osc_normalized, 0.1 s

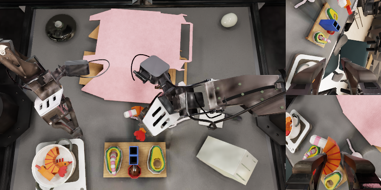R -28 -7 174, -1 54 -84, 68 -62 -40, 24. L -67 154 204, -61 -44 -66, -52 -40 75, 30. Camera -107 -8 698, 24 1 -97, -1 -100 -1

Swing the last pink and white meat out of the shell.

[0.000, 0.000, 0.000, 0.000, 0.000, 0.000, 1.00, 0.044, -0.045, 0.014, -0.017, 0.051, 0.096, -0.20]
